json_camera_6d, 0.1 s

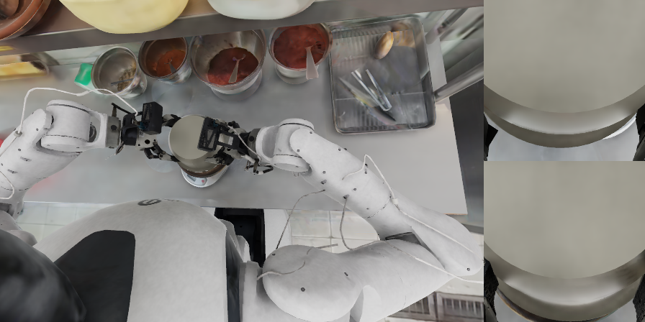R -90 -53 561, -83 -8 55, 20 -97 14, 101. L -180 -59 574, 83 6 55, 4 98 -18, 104. Camera 696, -15 -17 -97
{"right": {"position": [-0.090, -0.053, 0.561], "rotation": [-0.523, -0.228, -0.821, 0.195, -0.970, 0.145], "gripper": 0.101}, "left": {"position": [-0.180, -0.059, 0.574], "rotation": [0.555, -0.170, -0.815, 0.041, 0.983, -0.177], "gripper": 0.104}}

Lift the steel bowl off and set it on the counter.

{"right": {"position": [-0.068, -0.047, 0.535], "rotation": [-0.506, -0.234, -0.830, 0.227, -0.965, 0.133], "gripper": 0.097}, "left": {"position": [-0.145, -0.054, 0.548], "rotation": [0.535, -0.131, -0.835, -0.020, 0.986, -0.168], "gripper": 0.098}}
